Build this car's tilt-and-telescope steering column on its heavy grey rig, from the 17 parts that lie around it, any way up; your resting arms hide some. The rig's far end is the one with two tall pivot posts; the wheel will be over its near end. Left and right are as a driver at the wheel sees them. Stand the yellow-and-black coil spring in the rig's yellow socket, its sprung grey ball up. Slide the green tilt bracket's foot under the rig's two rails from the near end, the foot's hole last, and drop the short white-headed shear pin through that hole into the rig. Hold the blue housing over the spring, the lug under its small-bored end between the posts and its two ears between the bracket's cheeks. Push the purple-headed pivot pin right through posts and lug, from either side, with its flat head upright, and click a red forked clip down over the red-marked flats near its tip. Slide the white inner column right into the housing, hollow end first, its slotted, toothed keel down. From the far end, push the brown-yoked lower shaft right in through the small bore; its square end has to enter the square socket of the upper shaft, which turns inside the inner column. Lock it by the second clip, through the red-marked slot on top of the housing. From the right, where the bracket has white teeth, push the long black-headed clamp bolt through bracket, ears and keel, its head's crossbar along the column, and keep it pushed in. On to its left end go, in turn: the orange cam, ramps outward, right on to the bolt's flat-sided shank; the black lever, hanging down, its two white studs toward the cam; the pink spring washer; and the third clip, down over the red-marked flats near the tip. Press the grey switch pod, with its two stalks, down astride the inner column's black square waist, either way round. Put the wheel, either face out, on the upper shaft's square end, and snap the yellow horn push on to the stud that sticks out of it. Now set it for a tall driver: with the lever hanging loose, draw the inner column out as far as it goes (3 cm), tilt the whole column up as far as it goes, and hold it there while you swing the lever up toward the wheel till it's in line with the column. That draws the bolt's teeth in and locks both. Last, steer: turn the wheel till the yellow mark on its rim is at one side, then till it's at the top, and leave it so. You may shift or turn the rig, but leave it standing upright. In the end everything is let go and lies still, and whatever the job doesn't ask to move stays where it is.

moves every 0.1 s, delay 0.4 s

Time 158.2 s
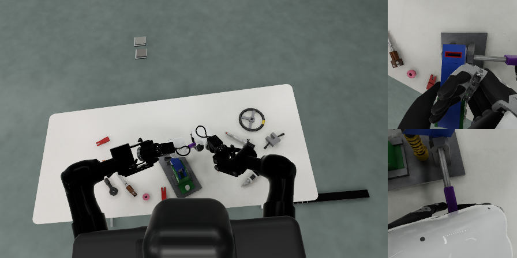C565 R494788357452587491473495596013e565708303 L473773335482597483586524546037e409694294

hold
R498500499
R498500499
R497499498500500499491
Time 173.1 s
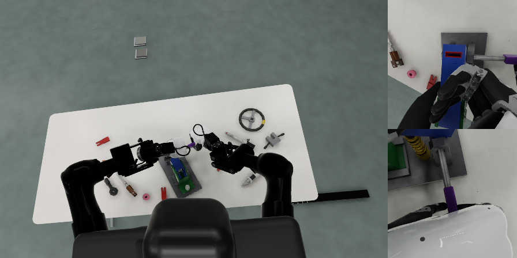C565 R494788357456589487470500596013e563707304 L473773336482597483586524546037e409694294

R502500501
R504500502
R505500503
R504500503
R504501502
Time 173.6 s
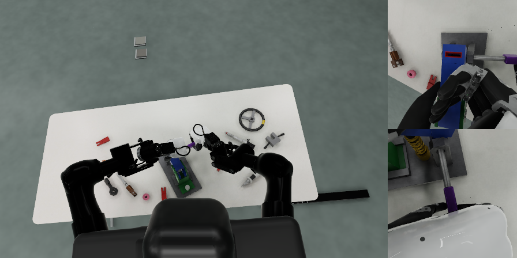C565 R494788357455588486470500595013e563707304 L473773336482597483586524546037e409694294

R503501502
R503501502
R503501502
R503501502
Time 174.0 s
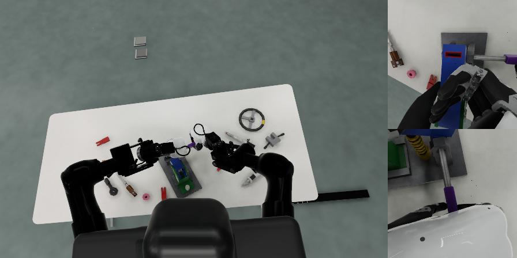C565 R494788357455588486470500595013e563706304 L473773336482597483586524546037e409694294

R503500501
R502500501
R502500501
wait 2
R499501499498499501491
R497502497496498503491
R495501496496498503491
R495501496497498503491
R493500496498499502491
R491500494
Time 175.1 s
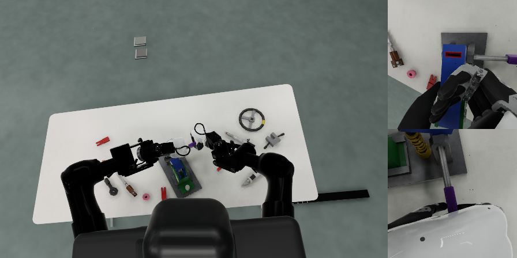C565 R495788357454587484469501595013e564707304 L473773336482597483586524546037e409694294

R489499493
R487499492
R485498491
R500500500500500500491
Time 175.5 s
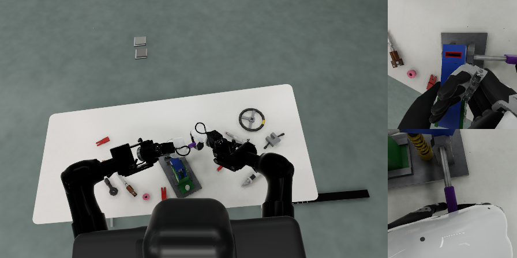C565 R494789357453587482469503595013e564707304 L473773336482597483586524546037e409694294

hold
hold
R498500499
R498500499
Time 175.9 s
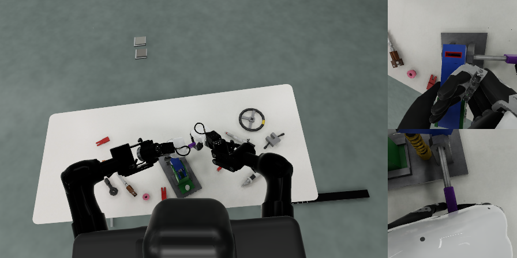C565 R494789357454587483470503595013e563707304 L473773336482597483586524546037e409694294

R498499499500500499491
R499498499
R498498499
R498499499
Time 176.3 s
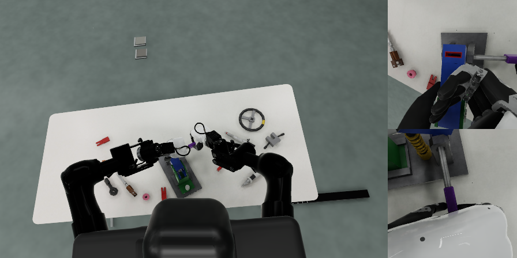C565 R494789357454587482469503595013e563707304 L473773336482597483586524546037e409694294

R498499499
R498499499
R498499499
hold
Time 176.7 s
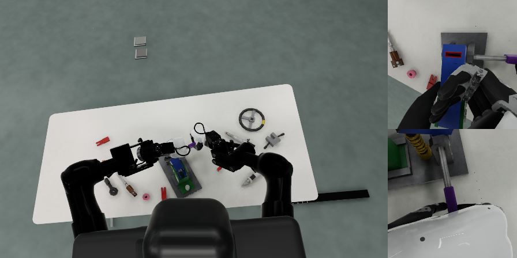C565 R494789357455588483470503595013e563707304 L473773336482597483586524546037e409694294

hold
R498499499501500499491
R498498498
R498499498
R498500497500501500491
R498501497500501501491
R497501498499500502491
R496501498
R495500498499498501491
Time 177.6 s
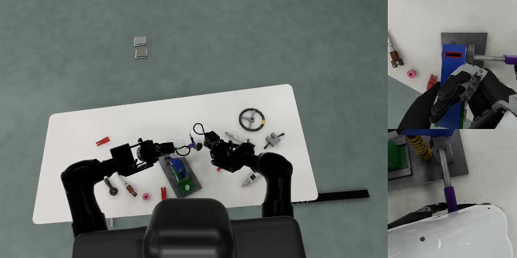C565 R494789357456588484471503596013e563706304 L473773336482597483586524546037e409694294

R494500498
R494499497501498500491
R500500500500500500491
R500500500500500500491
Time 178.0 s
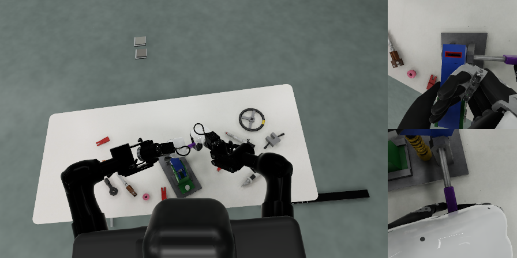C565 R494789357455588483471503596013e563707304 L473773336482597483586524546037e409694294

hold
hold
hold
hold
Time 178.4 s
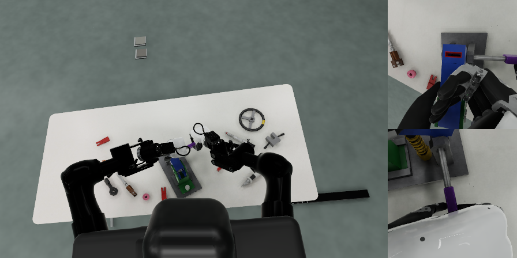C565 R494789357455588483470503595013e562707304 L473773336482597483586524546037e409694294

R500499499
hold
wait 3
R499499499501500499491
R499498498
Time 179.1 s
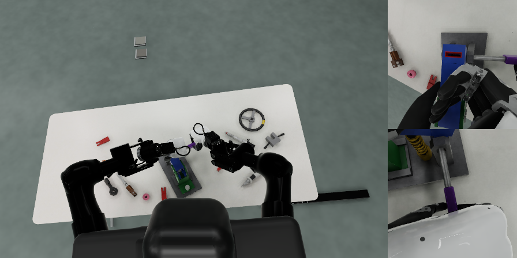C565 R494789357456588483470503595013e563706304 L473773336482597483586524546037e409694294

R498499498500501499491
R498500497500502500491
R497501497499501501491
R496502498
R495501498499499502491
R495501498
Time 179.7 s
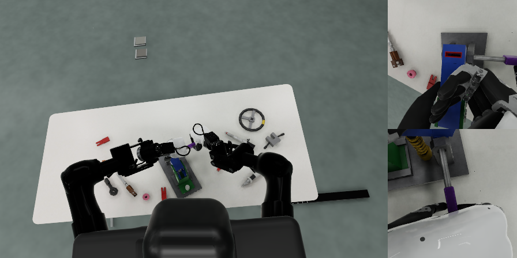C565 R494788356457589485472502596013e562706304 L473773336482597483586524546037e409694294

R500500500500500500491
hold
hold
hold
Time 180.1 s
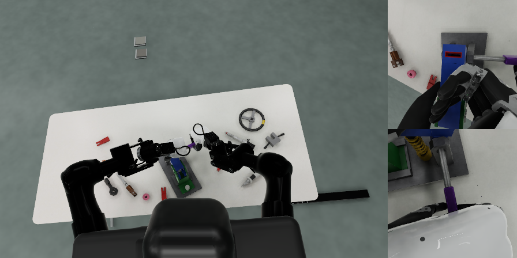C565 R494789356456588484471503596013e562706304 L473773336482597483586524546037e409694294

hold
L500499500
hold
L500499501
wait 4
R499500499
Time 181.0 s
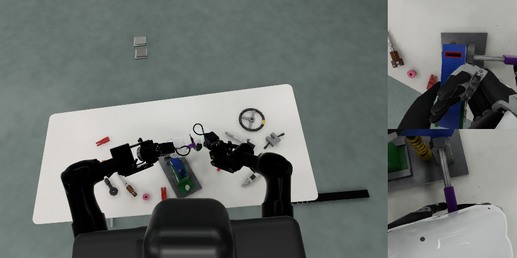C565 R494789356456588484472503596013e562706304 L473773336482597483586524546037e409694294

R498500499
R497500499
R497500498
R496500498
R499501500
R500501500
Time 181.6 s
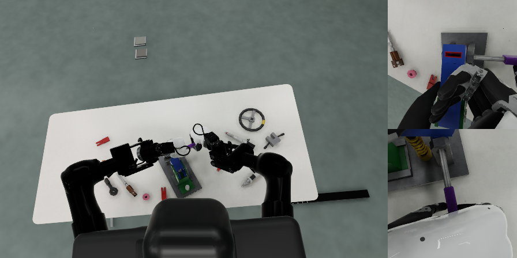C565 R494789356456588484472503596013e562706304 L473773336482597483586524546037e409694294

R500501500
R500501500
R499501500
R498501500
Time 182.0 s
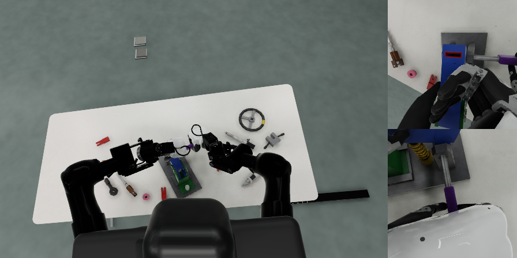C565 R492788355456588484471503596013e562707304 L473773336482597483586524546037e409694294

R500500500
hold
hold
hold
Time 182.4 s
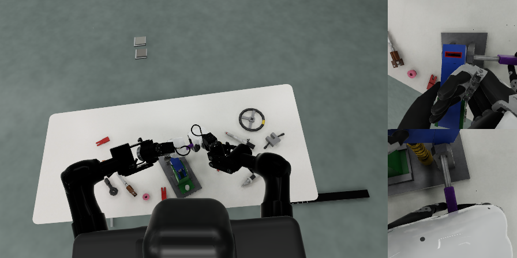C565 R492789355456588484471503596013e561707304 L473773336482597483586524546037e409694294

hold
R500500501
R499500500
R498500500
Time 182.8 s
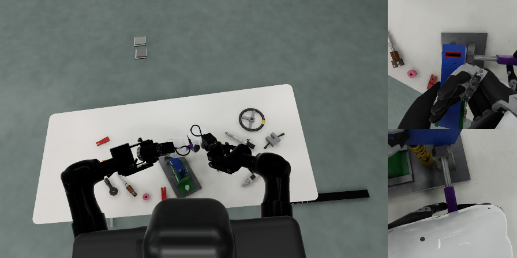C565 R491788355456588484471503596013e561707304 L473773336482597483586524546037e409694294

R498500499
R497500499
R496500499
R500500500
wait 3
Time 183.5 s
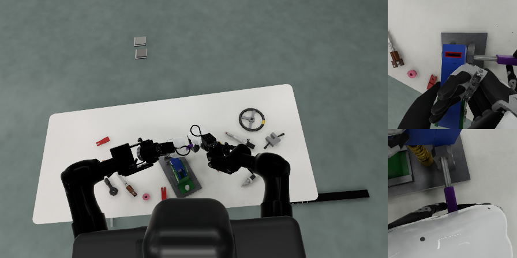C565 R491789355456589484472503596013e561707304 L473773336482597483586524546037e409694294

hold
L500500500500500500528
L500500500500500500528
L500500500500500500519
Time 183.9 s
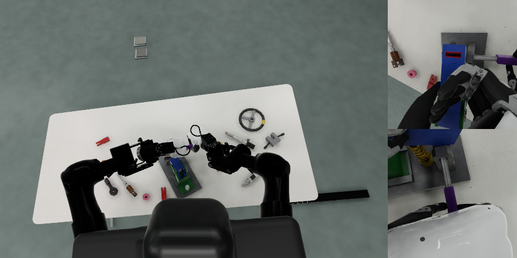C565 R491788355456588484471503596013e561707304 L473773336482597483586524546037e409694294

L500500500500500500506
hold
hold
hold
L500488500
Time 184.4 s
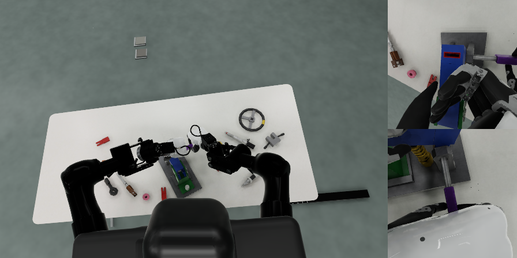C565 R491788355456588484471503596013e561707304 L473772336482597483586524546055e409693294

L500475500
L495464504502499499500
L491460507504497498500
L484459513507493495500
L479460517509491493500
L474461518509490493500
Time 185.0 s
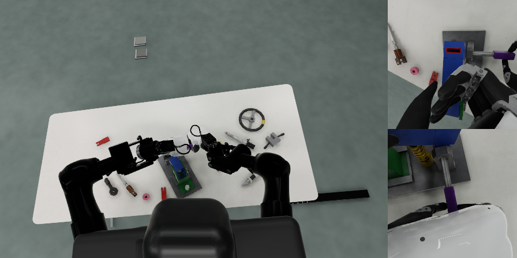C565 R491788355456588484471503596013e561707304 L474766335482597483586523545055e408690294

L475461517509490493500
L476462517509490493500
L477462516509491493500
L485478510505495496500
